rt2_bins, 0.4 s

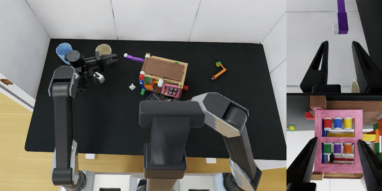R 332 -68 93, 73 -20 -65, 27 96 1, 61. L 514 188 130, 29 -96 -1, 0 1 -100, 37. Camera -30 40 968, 39 1 -92, 1 -100 -1

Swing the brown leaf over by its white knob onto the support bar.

0 115 153 177 133 96 137 159 128 129 128 128 128 128 153
